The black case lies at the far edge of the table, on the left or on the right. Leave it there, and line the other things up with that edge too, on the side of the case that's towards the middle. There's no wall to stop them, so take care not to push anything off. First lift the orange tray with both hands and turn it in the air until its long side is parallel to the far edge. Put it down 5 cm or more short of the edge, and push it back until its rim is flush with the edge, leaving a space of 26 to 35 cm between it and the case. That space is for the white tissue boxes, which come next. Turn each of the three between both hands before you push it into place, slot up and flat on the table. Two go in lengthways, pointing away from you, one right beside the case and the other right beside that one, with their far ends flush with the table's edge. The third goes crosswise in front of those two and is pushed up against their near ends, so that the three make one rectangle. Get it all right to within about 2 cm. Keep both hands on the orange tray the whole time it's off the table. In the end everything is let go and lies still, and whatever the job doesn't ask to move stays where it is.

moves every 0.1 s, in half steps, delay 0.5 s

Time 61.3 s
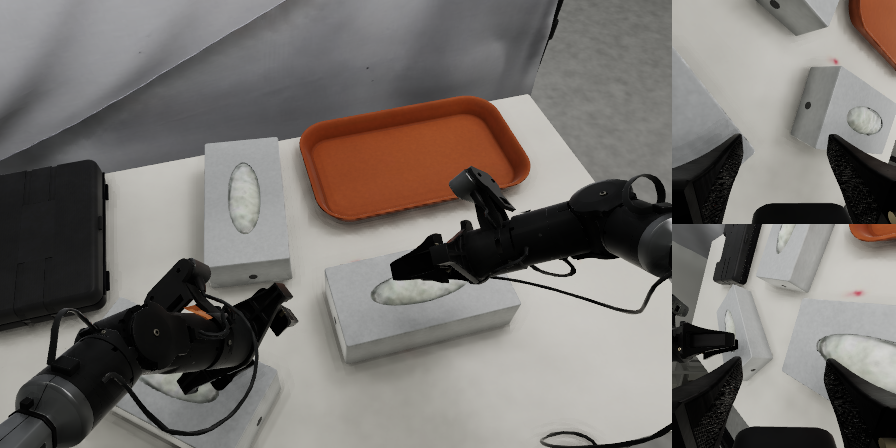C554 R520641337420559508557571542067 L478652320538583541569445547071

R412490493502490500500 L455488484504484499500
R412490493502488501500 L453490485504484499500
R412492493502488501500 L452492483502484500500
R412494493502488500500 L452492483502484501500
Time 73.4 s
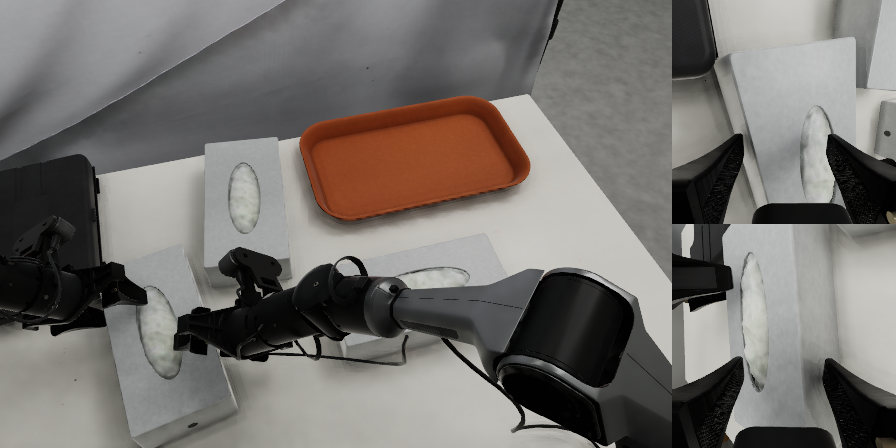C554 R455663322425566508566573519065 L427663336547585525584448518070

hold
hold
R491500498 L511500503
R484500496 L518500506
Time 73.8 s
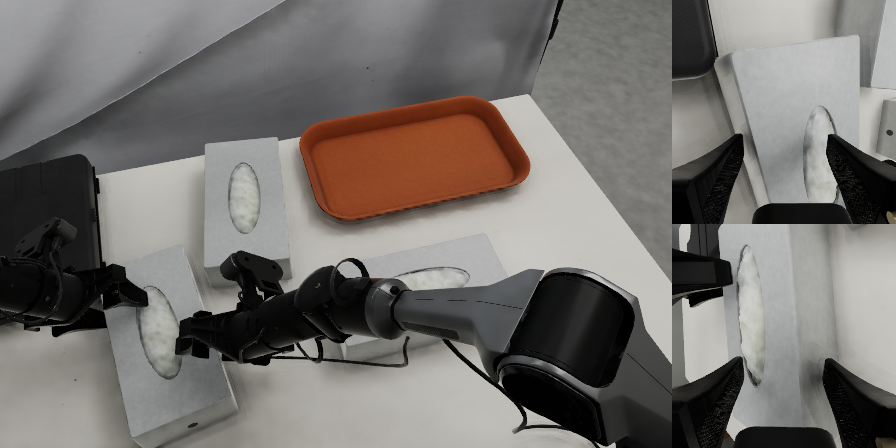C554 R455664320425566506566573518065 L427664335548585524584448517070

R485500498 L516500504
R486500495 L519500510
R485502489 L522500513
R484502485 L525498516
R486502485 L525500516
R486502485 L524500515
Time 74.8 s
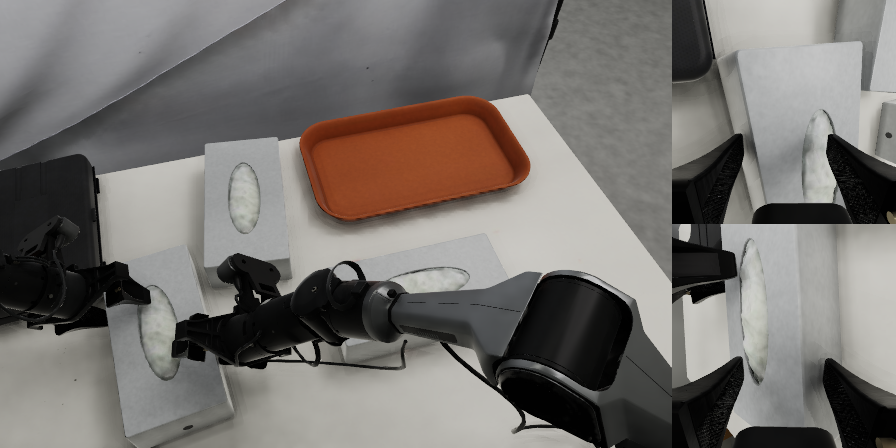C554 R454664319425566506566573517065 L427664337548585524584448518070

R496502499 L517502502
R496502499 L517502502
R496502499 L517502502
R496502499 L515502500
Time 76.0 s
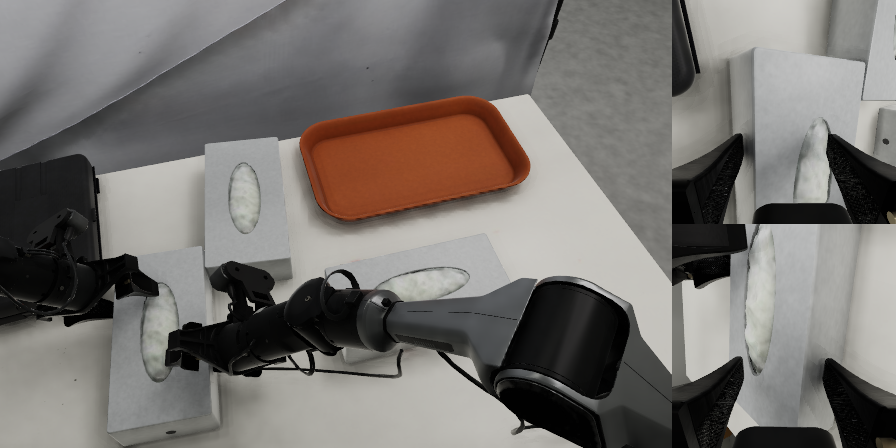C554 R453664317426566506566573518065 L430664340547585525584449517070

L505502497
L505502497
L505502497
L505502497
L503502497
L503502497
L503502495
L503500497
L503500497
L503500497
L503502497
hold
L503500497
L501500498
hold
R513494503 L488496495
R526490504 L477490491
R529484507509492496500 L477474475499500504500
R527480508518484491500 L476458461501500512500
R526478514522480488500 L472446445503496520500
R525478516524480488500 L464438439507492527500
R523480517520484489500 L458442449509490529500
R524482521520484489500 L454452450510488532500
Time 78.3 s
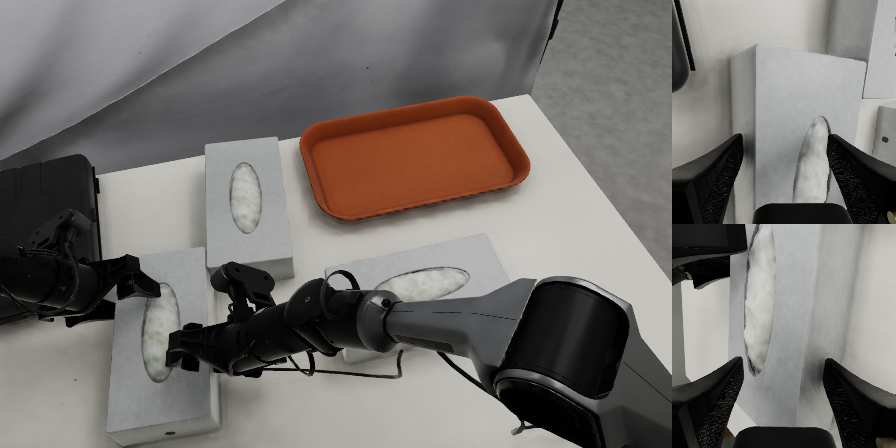C554 R453664317426567506566573518065 L430664338548585524584448517070

R527484524520484489500 L452460448513488534500
R527484526520484489500 L451466451515488533500
R530486530520484489500 L455474452517486535506
R531486533519484487500 L458480449517486537506
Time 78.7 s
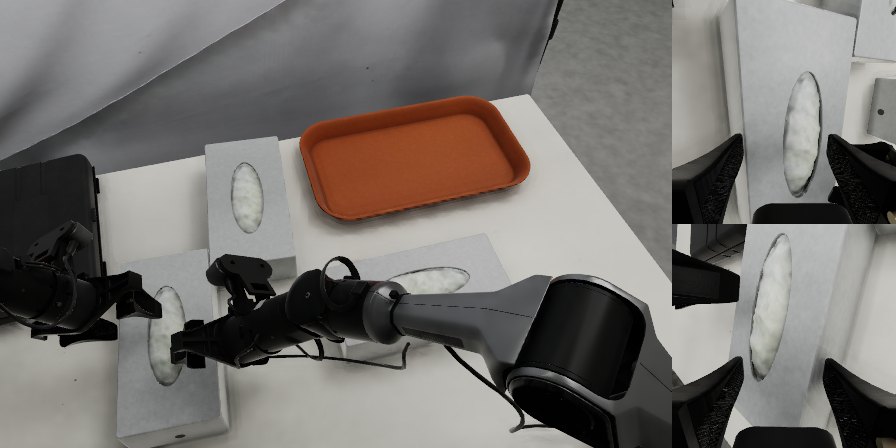C554 R455661318428569507567566533065 L434658327546587518586452517070

R531486533519486487500 L462482454517486535500
R532486535519486487500 L467490457517488535500
R533488539519486487500 L471498458517488537500
R533488539520486489500 L472502464517488537500
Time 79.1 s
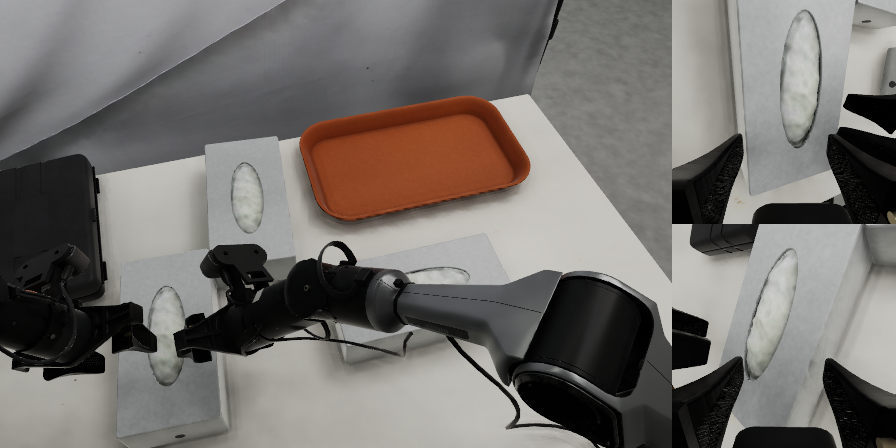C554 R457659322431572507566558547065 L436652312536592515591462518072

R535490543520484489495 L480512470517488537507
R536492545521482486495 L488522476519488536507
R535494543521484486500 L490524486521490534500
R536498547521484484500 L497532505523490533500
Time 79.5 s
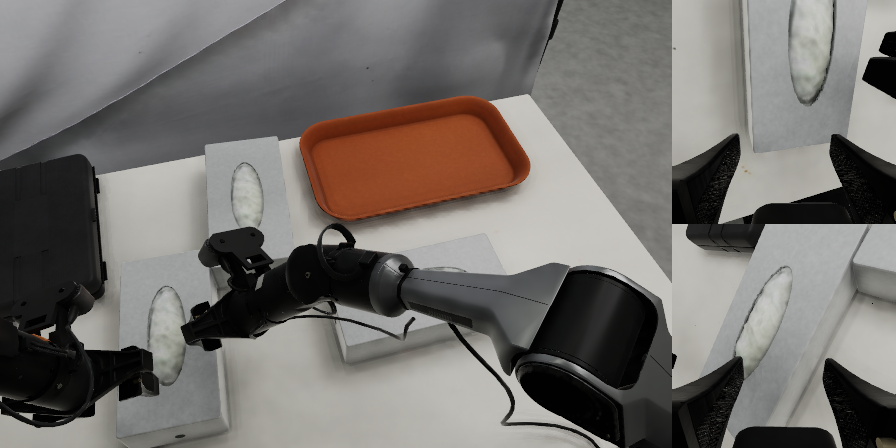C554 R459657327435575509565549559065 L439653298523596514595475520076

R539502550523484484500 L506540523523492533500
R536504547519484485500 L509538535524492529500
R540504554522482482500 L510542549522492523500
R544506561524480482500 L513542559521494519500
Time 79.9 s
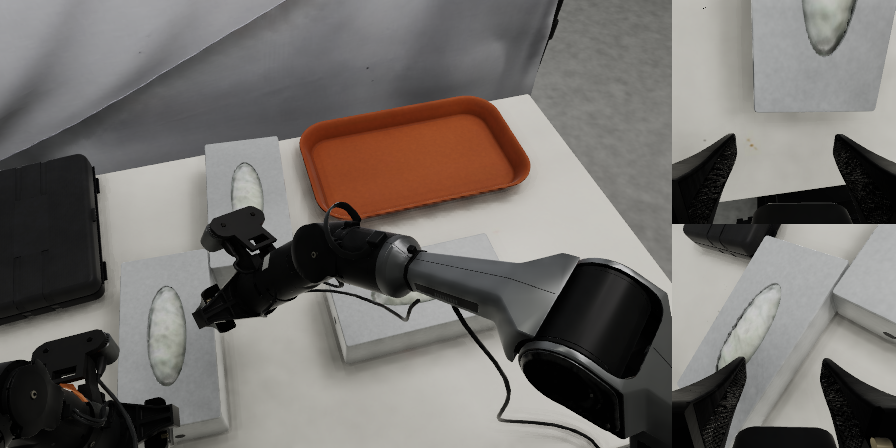C554 R462655334437577512561539569061 L443659286507599511597491522082

R549506570528478481494 L500524582521496511500
R551506574530478480494 L486504600521498503500
R549508574530476478495 L477488623522500497500
R549508572530476478500 L470480635522502497500
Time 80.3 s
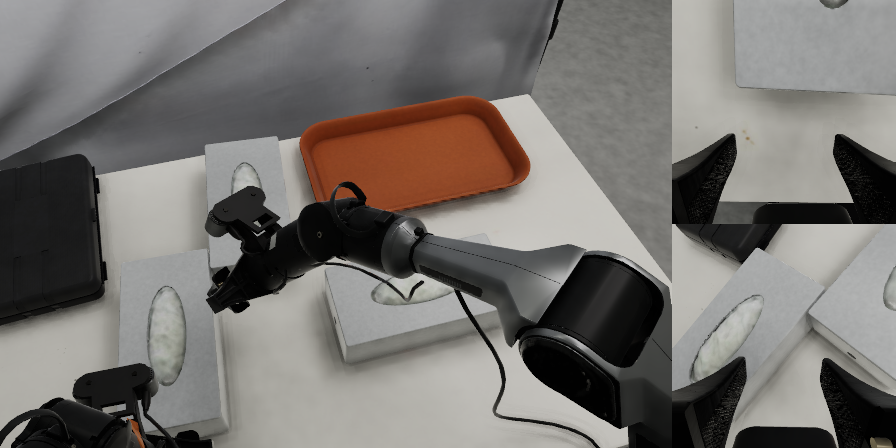C554 R464654340439578515557529577061 L446667284491599512597506524082

R549510570530476478500 L464480637522502497500
R548510568530478478500 L460480636520500497500
R546512567530478478500 L457478632520498497500
R546512567530478478500 L455478633518498498500
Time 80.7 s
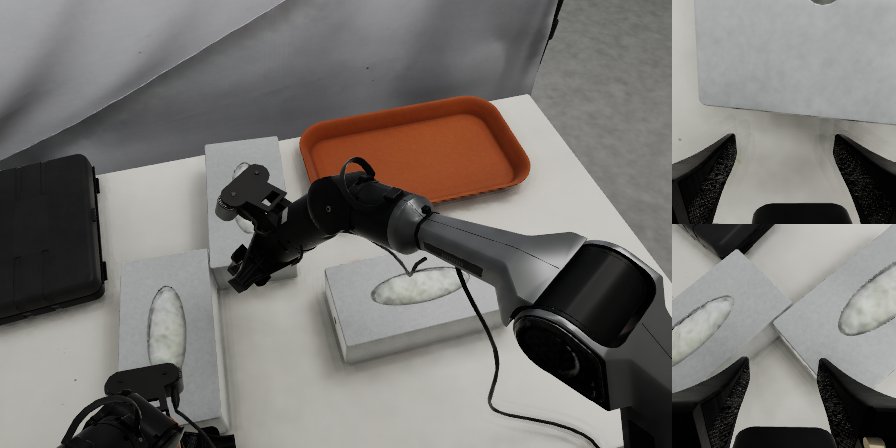C554 R470653352443580521547511588054 L448673290482598511595514526082

R545512563528478479494 L451476632518498498500
R544514561528478479494 L449476632520498499500
R543516555528478479495 L446474631520498499500
R540516552530478480500 L444474631521498501500
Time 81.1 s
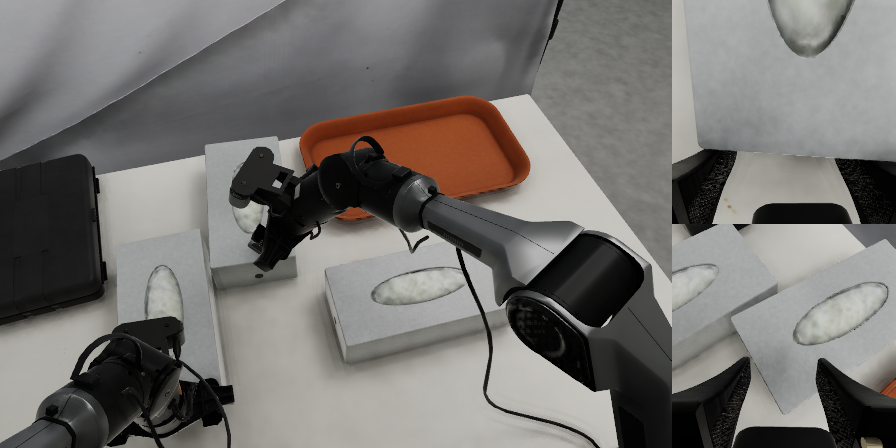C554 R474653362446580526536494593054 L445673303483598513596513525082

R535516549530478480500 L442472630519498501500
R532514546531478482500 L439472627519498501500
R527512534521486486500 L445472600519496501500
R523512527520488489500 L444472590519496501500
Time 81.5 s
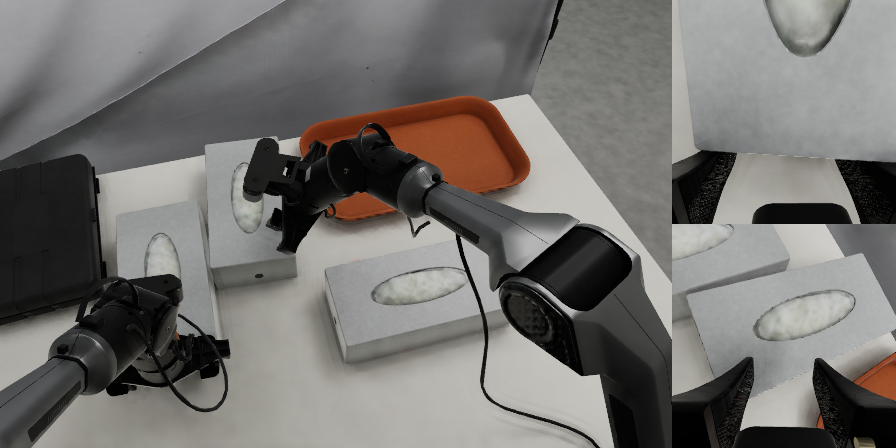C554 R478654373450580532520475595047 L442674319484598513596513525082

R522514521518490489500 L443470586519496501500
R523514519518490489500 L442470589521496501500
R525518516514492488500 L442470581521496501500
R526522512512494489500 L444470574521496503500
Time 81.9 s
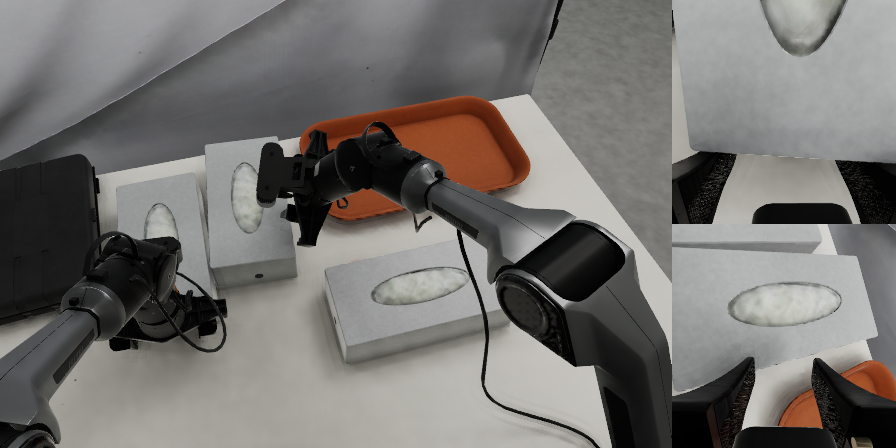C554 R481656378452579537507461592046 L440674332484598513596513525082

R525522508510494489500 L445470567519498503500
R524522506508494490500 L446470563519498503500
R522520505508496490500 L445470561519496503500
R522520505506496490500 L445470561521496503500
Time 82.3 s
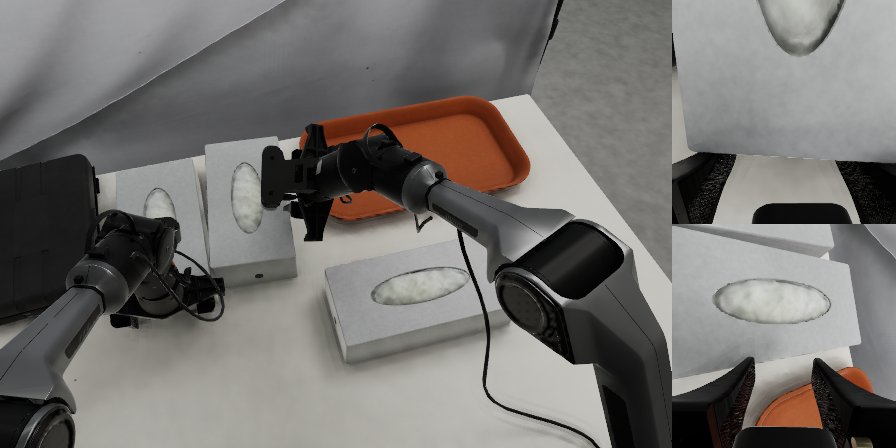C554 R481656381451576542499452588046 L438674339485598512596512525082

R522520505506496492500 L443470562521496503500
R519520503506496492500 L443470560521496503500
R521518503504498493500 L443470553519496503500
R519516501 L446470547519496503500
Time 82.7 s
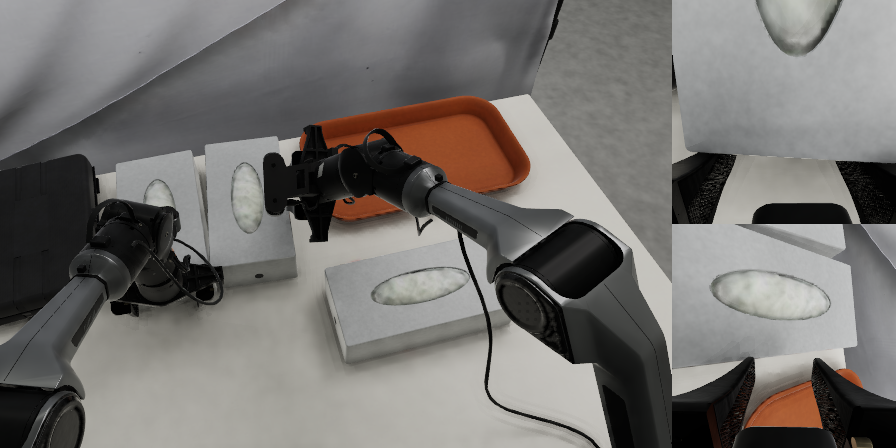C554 R481657382451576544493447584046 L438674343485598512596512525082

R519514501 L447470542519496503500
R518514500 L447470542519496503500
R518514500 L447470542519496503500
R517510502 L447470542521496503500
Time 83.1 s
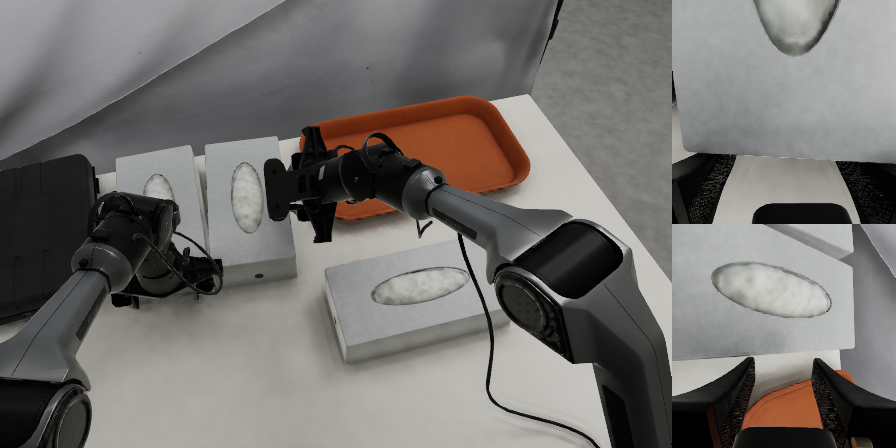C554 R482658383452575546489443581046 L437674346485598512596511525082

R513504503 L455474536519496503500
R507498502 L472480528515498502500
R502496501 L486482520511500503500
R500494500 L495484512507500502500
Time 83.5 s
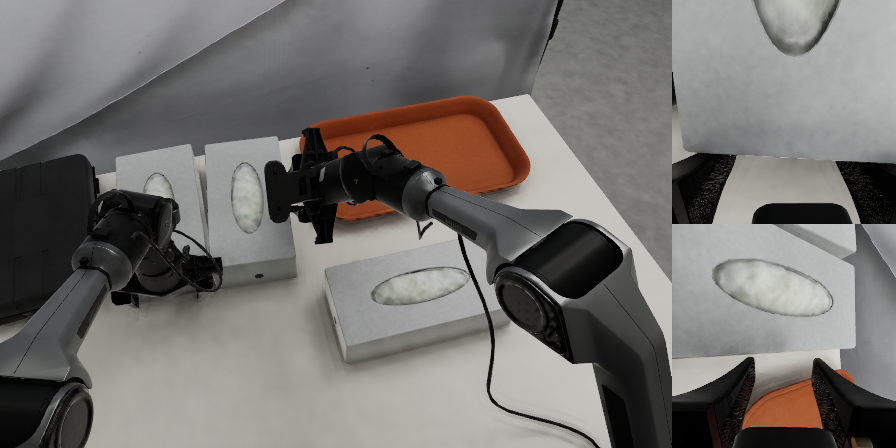C554 R483659383453575546488443581046 L436674347485598513596511525082

R498494500 L498488507
R498494500 L501492504
R500496500
R498496500
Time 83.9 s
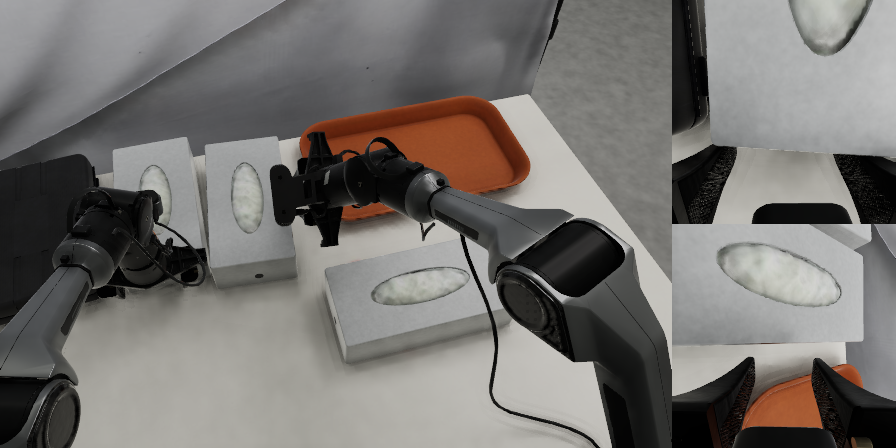C554 R484661383454576546488444582046 L431673350485597517596510527082

hold
hold
hold
R500498506 L504496483
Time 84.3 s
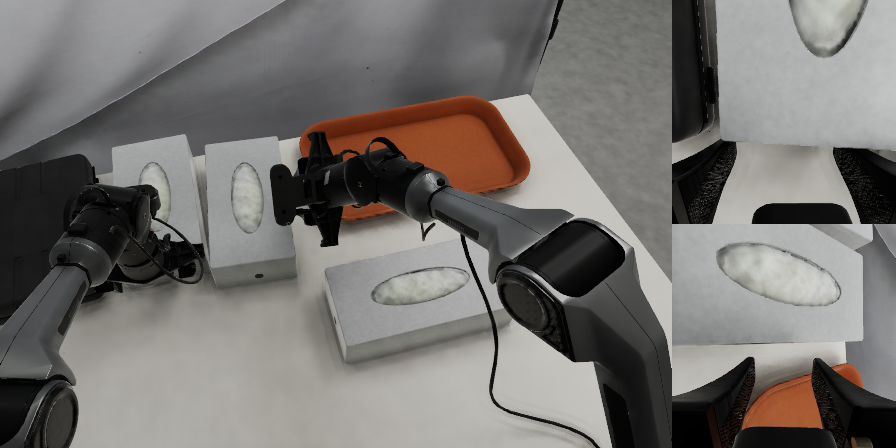C554 R484660383454576546488444582046 L431671351484597520596510527082

R499496513502500501500 L508492467
R497496519 L526494454507500494500
R497498521503500503500 L542502446512502491500
R498502523 L570510458517502487500
R497506521500500502500 L589514469519502485500
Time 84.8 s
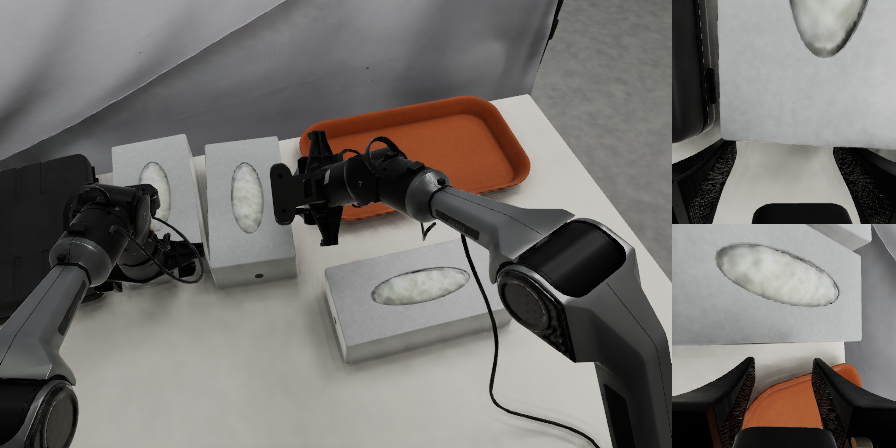C554 R484660383454576546488443582046 L430671351484597521595510528082

R497506519501502504500 L590516480517502485500
R497508519 L592520487515502486500
R497508521501502504500 L593522491513500486500
R496506524 L589522494511500487500
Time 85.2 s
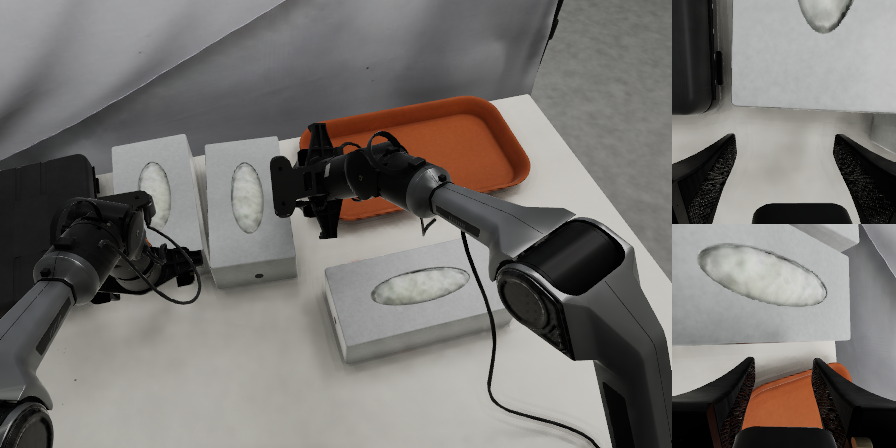C554 R484658386453574548489441580046 L434667345486595529596505529082

R496506526501500504500 L588522499511500487500
R495506528503500505500 L588522505514502488500
R496506524 L580522507512502491500
R493508531503502505500 L575526510512502491500
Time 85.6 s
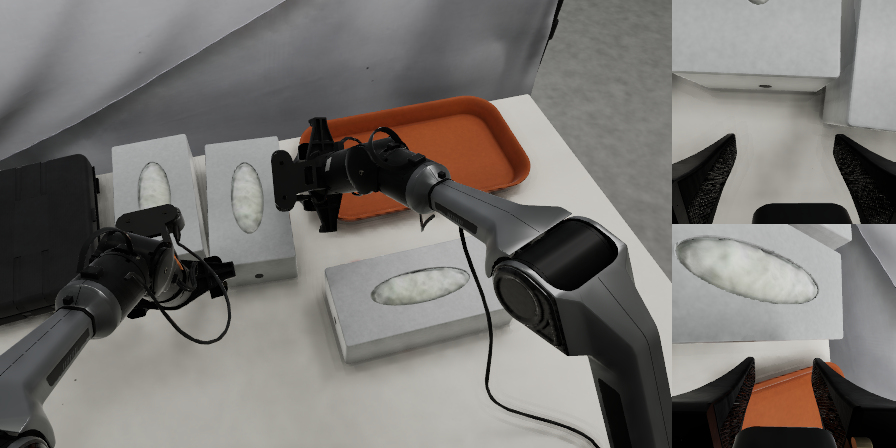C554 R484658389452573550491440579046 L448668345493591540596495528082

R493506537506504507500 L569532514512502489500
R492508541507504511500 L539530525507500494500
R492510543507504511500 L513526536
R492512541509504510500 L495522545
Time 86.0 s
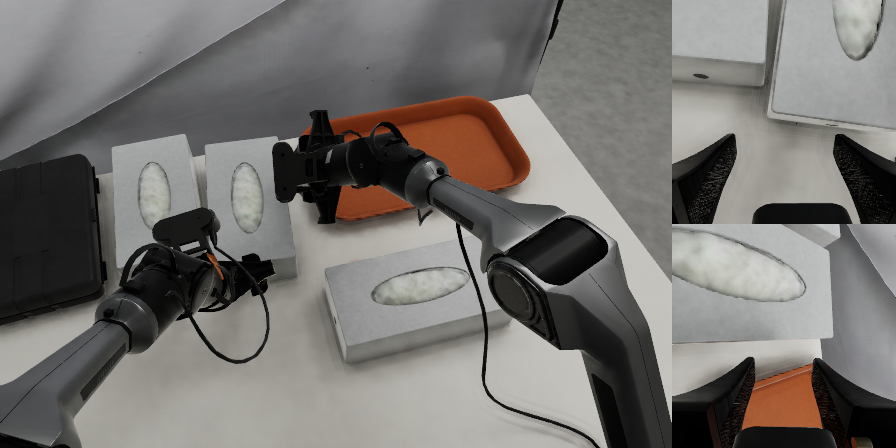C554 R484658393451571551492438578046 L461667347499587549595486528082

R491512539509504510500 L487518549
R492514533509504510500 L482520542492498502500
R491516529507502511500 L480524536490496500500
R492520525504502509500 L484526518490496500500
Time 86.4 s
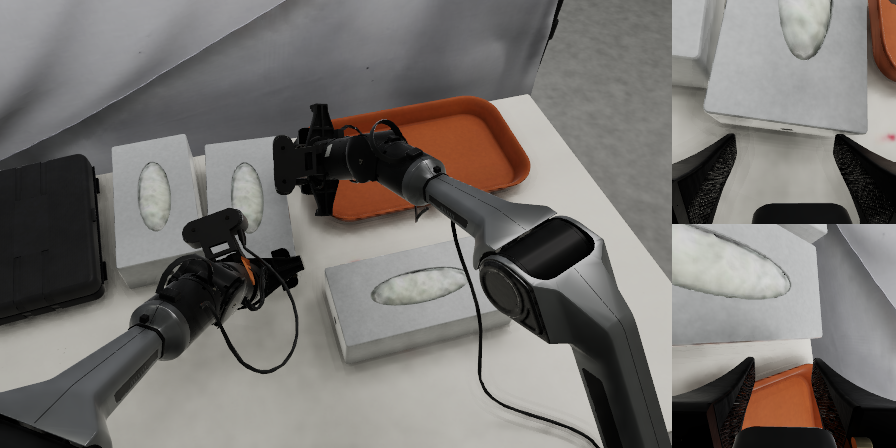C554 R482658399449566555496435576046 L470669353504582557594478526082

R493520520503502505500 L490526502490498500500
R494520516 L490520476490500502500
R493520512 L485514458492500502500
R481516505 L491494438486500503500
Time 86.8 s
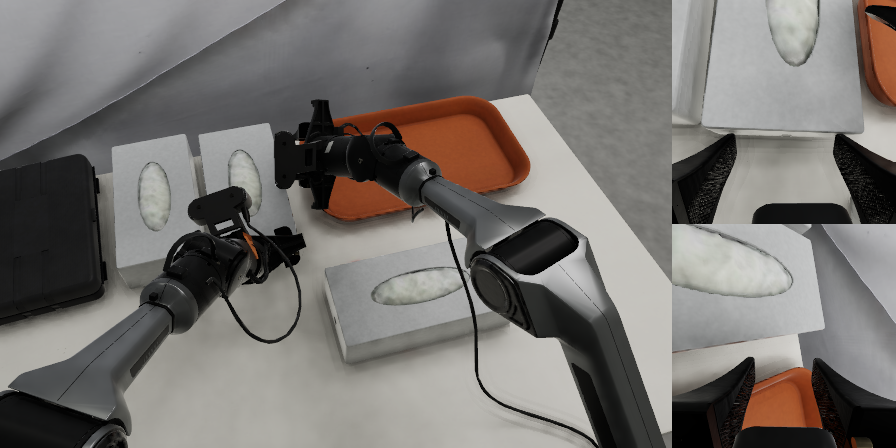C554 R481659404447562558501432573046 L470668361504581558594478525082

R467512498 L499472428484502504500
R461508493500498502500 L510458425485502506495
R455508486 L519458419483504506495
R457512484 L526472421483504506500
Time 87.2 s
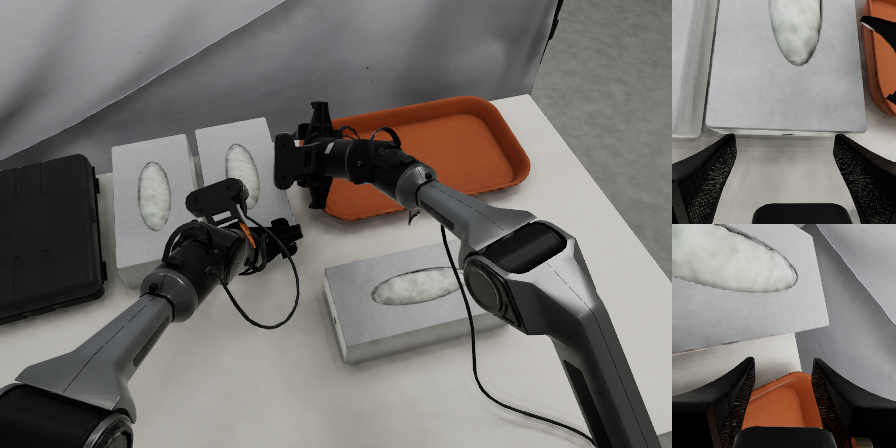C554 R480662407446559560503430572046 L469668363503582557594478527082

R461514485 L523484428481504507493
R463514483 L519492435483504506494
R465516482496496499500 L516498440483504506500
R467516482496496499500 L514502447485502506500
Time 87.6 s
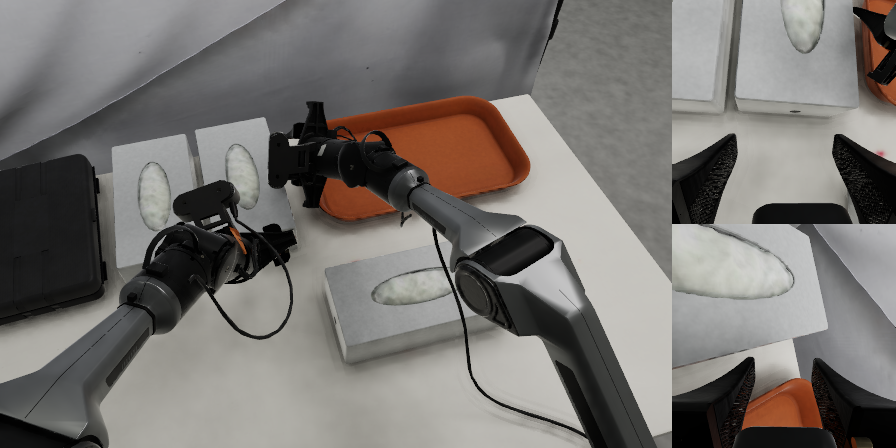C554 R478663408446558561504429571046 L468660355502584555594480527079

R471514483496496499500 L511506454485502506500
R473514482496496499500 L507510463487502505500
R470514481496496499500 L506518466487502507500
R466514478496496499500 L506522467487502507500
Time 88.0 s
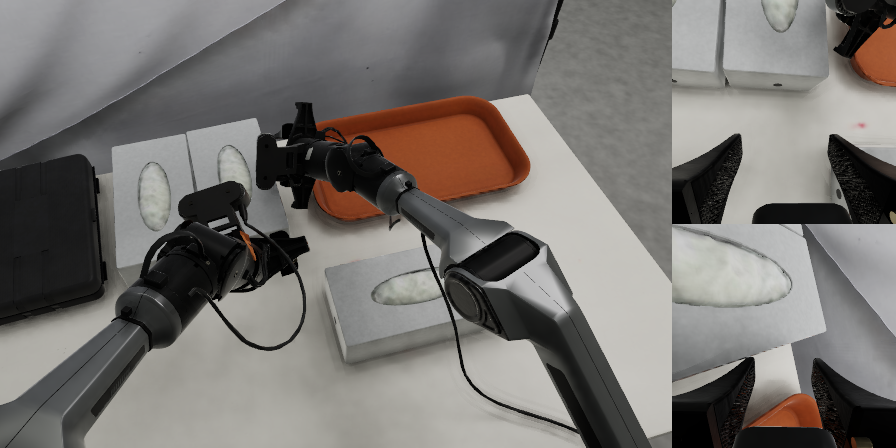C554 R474662408446557562505429570046 L472653347502586551595482527072

R461514477496496499500 L508524465487504507500
R461514477496494499500 L507524463485504508500
R461514475496494499500 L505526464485504508500
R467516477496494499500 L503524470487502505500
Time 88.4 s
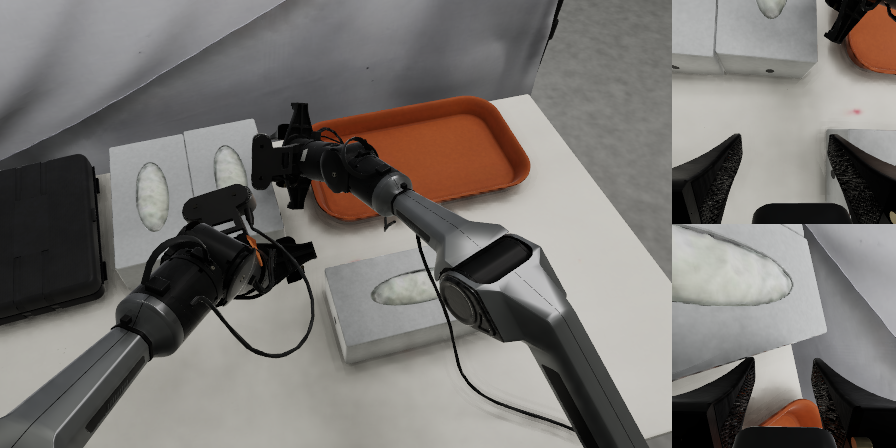C554 R472663408446557562505429570046 L474651343501587548595484527072

R472514478 L500522475489502505500
R477514481 L499520478491502504500
R479514481 L499520480491502504500
R479514481 L499520480491502504500
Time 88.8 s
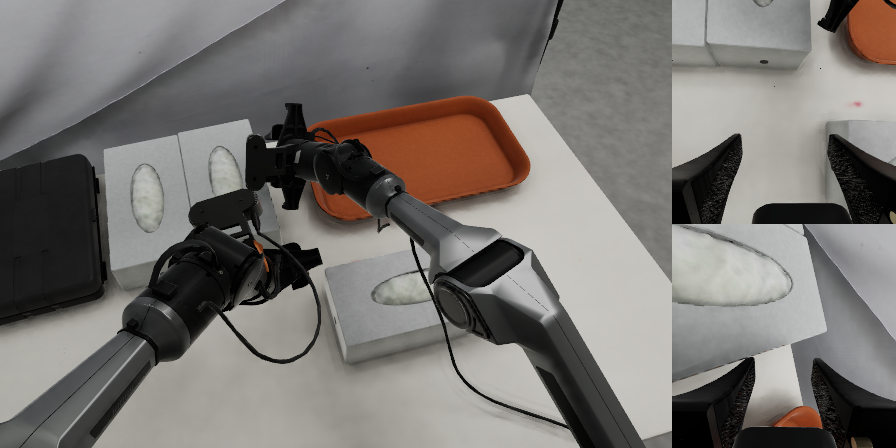C554 R470663407446558562504429570046 L476651340500589546595486526072

R479514481 L499520480491502504500
R482512484 L498518482491502504500
R486510487 L499512488495502503500
R494506493 L500508494
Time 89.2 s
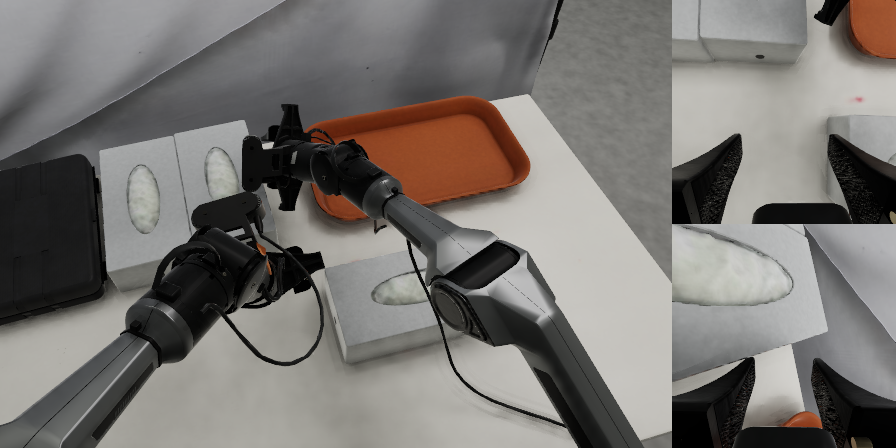C554 R469663407446558561504429571046 L476652339500589545596487526072

L501504498
hold
hold
hold
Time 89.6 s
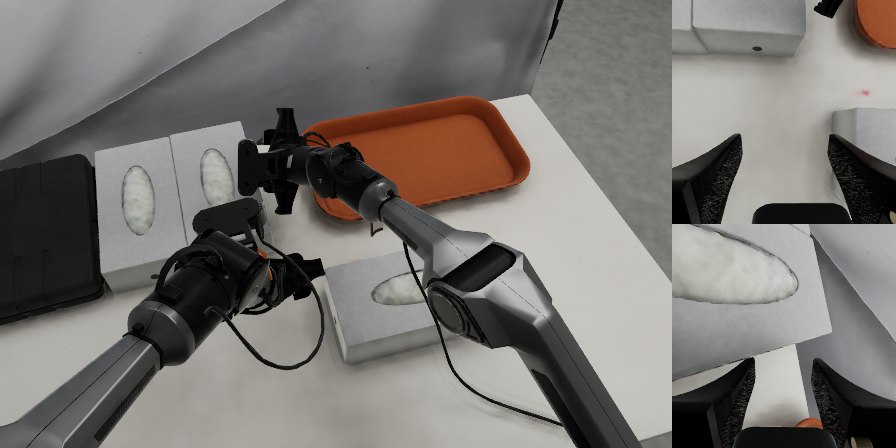C554 R467664405445558560502430571046 L476653337499590543596489526072

R516494504 L502494500
R531488509 L504486499
R543476500492506500500 L512480497
R555460497488512501500 L519474495
R569450487484516504500 L528472495
R585452479482518502500 L532472494
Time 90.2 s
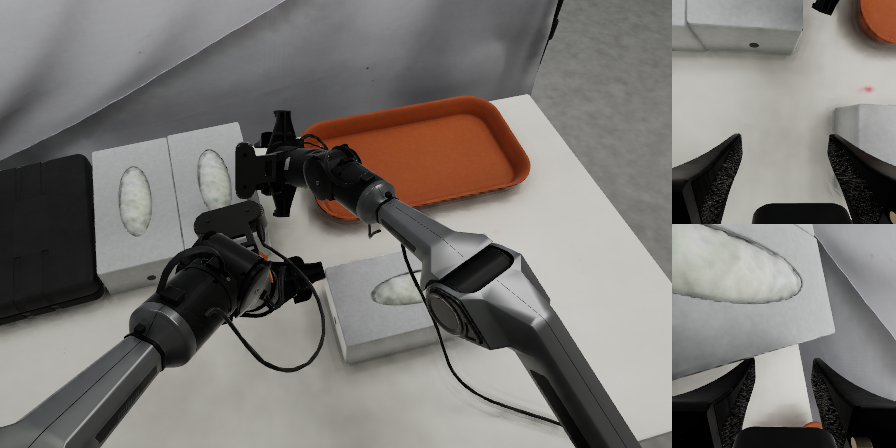C554 R466665404445559559502430571046 L476654337499591542596490526072

R584464481485516500500 L528472497503496497500
R585472477486516501500 L530474497503496497500
R585478470486516501500 L532478494503496497500
R585478470486514501500 L533482494
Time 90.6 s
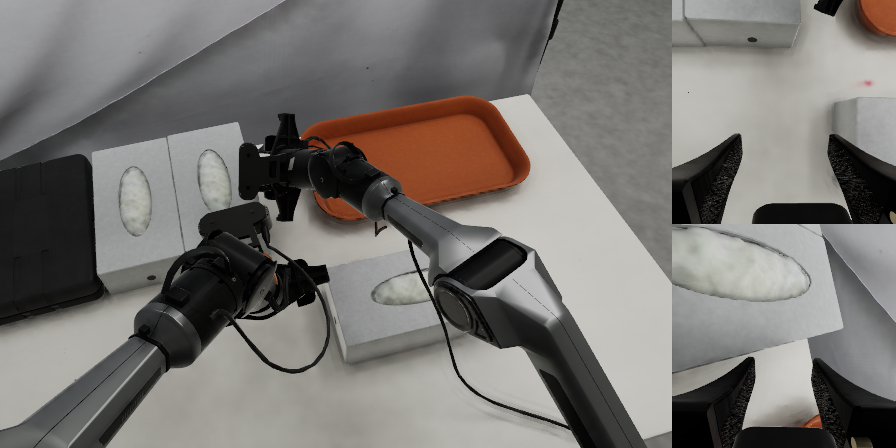C554 R469663400445563555503436576046 L477653335498592540596491525072

R588476472488514503508 L535486493
R589476469490514502508 L537486493
R589480467492514502500 L537490493
R589484467492512502505 L537496491
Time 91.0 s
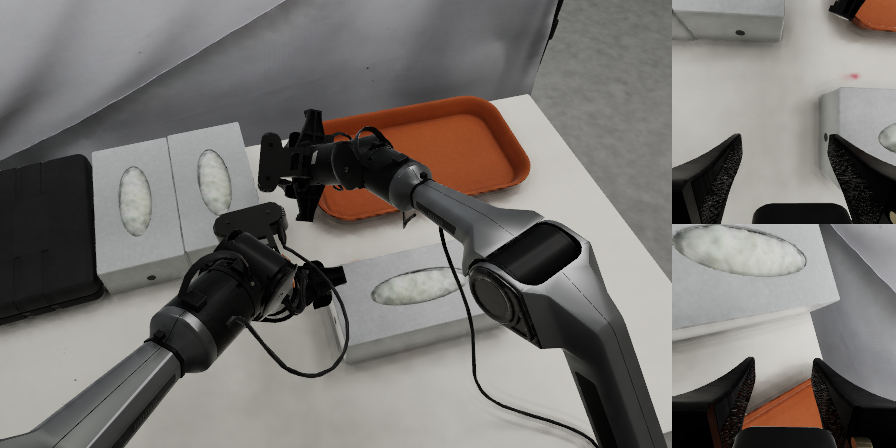C554 R481658393450570552508445583046 L483651333498592540596491525072

R589484467492512502500 L537500491
R587486468492512502500 L535500493
R586486466492512500500 L535500493
R588490464492510500500 L537502493
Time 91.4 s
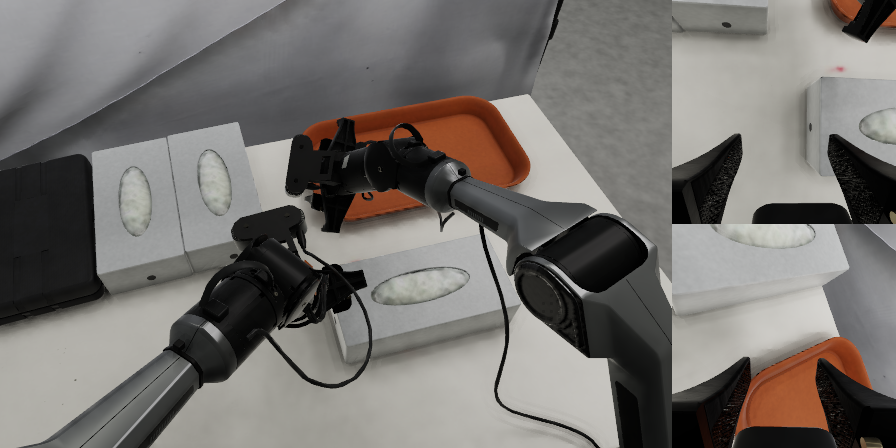C554 R492656385453574548515453587053 L489649330499591541596490525072

R588492464492510500500 L537502493
R589496459489510499508 L537504491
R588498455489510499508 L537504491
R585500454489510499500 L535504493
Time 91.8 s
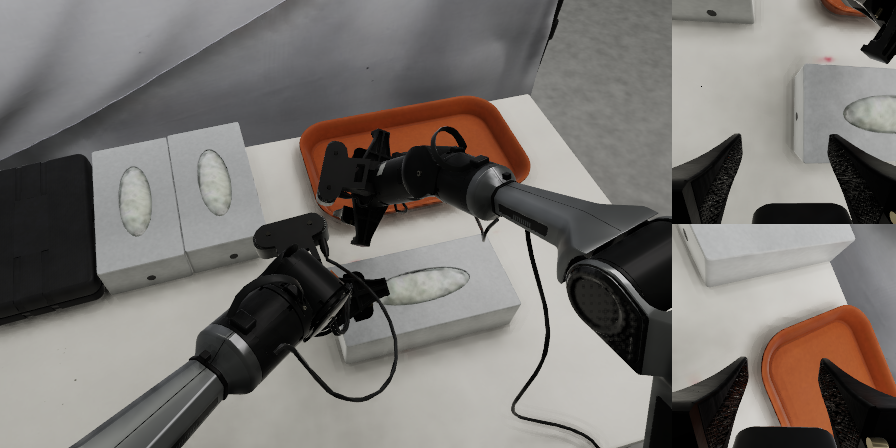C554 R503655379455576546519458589058 L494649328499591541596490525072

R587502453489510499500 L535506493
R587502453487510499500 L537508493
R585502454487508499500 L535508493
R585504452487508499508 L535510493
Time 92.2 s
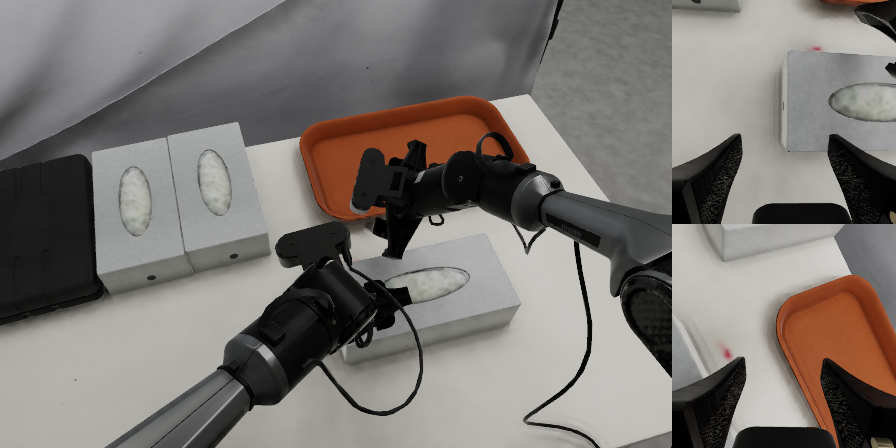C554 R514653371457579543524464590063 L500650326499591541596490525072

R586506450487510499508 L535510493
R582508451487510499500 L533510494
R582510449485510500506 L530512495
R583510446484510500505 L528512495
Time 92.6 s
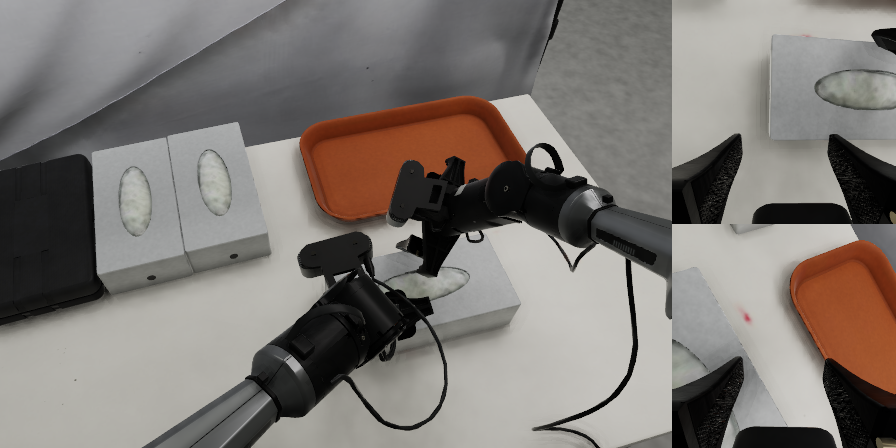C554 R526653363459582540529470591065 L506651323499591541596490525072

R581512447484510500500 L526512496
R576514450484512500500 L522512499
R565516455484510500500 L516512500
R556516461485510500500 L513510503
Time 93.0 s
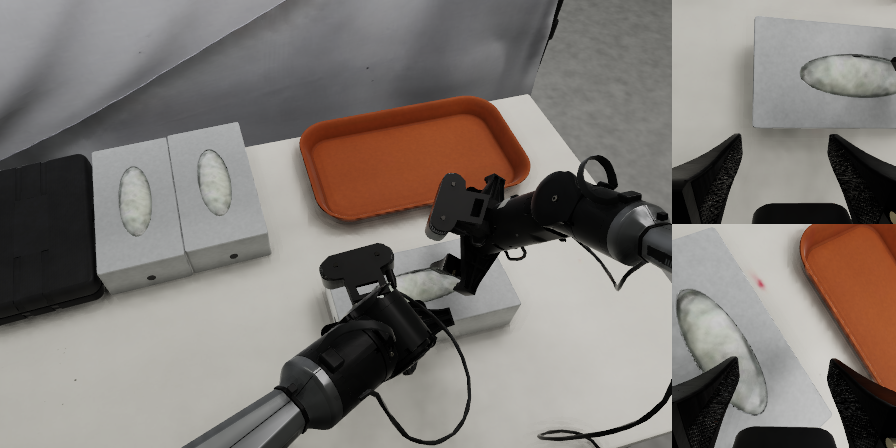C554 R538654356460585536534477591074 L512653321499591541596490525072

R549514465487508499500 L512508505
R540512471489506499500 L512504505
R535514475489506499500 L510504506
R532516480489506499500 L510502508
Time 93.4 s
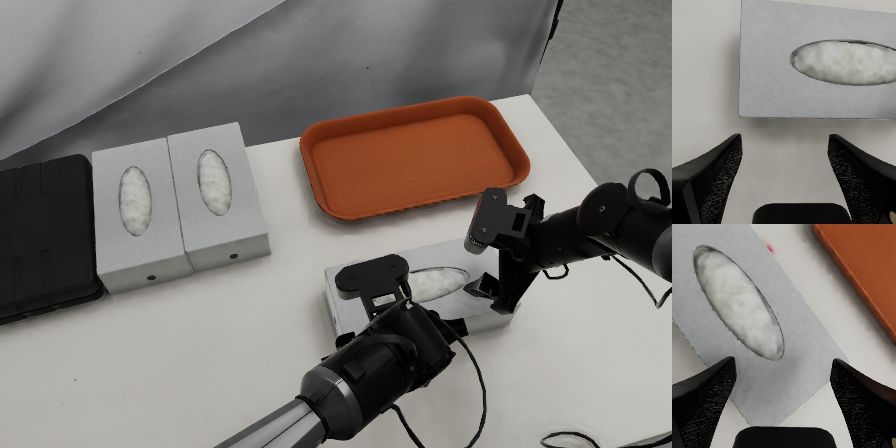C554 R549655348462587531540486591078 L516656320498591541596491525072

R528516481487506497500 L508502508
R526516481487506497500 L508504508
R526518481487506497500 L510504508503498495500
R527520483487506499500 L510506508503498495500
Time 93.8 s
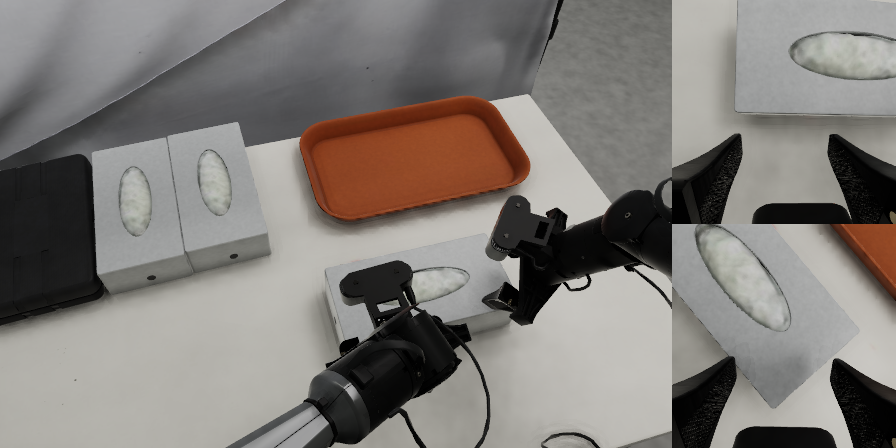C554 R555656344462589527545492589078 L517658319497591540596492526072

R523518486489506499500 L508506508
R520516489491504498500 L508506506
R516512490493502498500 L506504507
R515512492 L506504507
